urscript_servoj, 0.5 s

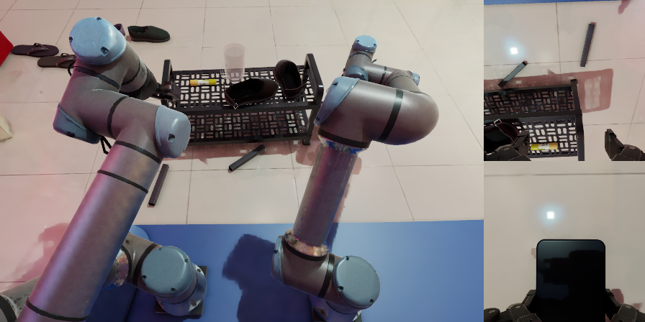R joints 72 -52 78 -116 -89 -111, 722 -323 79, 0 2 -100, -100 -6 0, 79. L joints 72 -126 112 -103 -81 -16, 376 291 435, 48 0 -88, -2 100 -1, 87. Camera -177 37 985, 56 3 -83, 5 -100 0
servoj([1.2544, -0.8999, 1.3539, -2.0203, -1.5599, -1.9361]) # right
rq_move(25) # right
servoj([1.2585, -2.2002, 1.9574, -1.7975, -1.4221, -0.2812]) # left
rq_move(0) # left

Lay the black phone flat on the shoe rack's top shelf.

servoj([1.2060, -1.0349, 1.1639, -1.6884, -1.4855, -1.9374]) # right
rq_move(140) # right
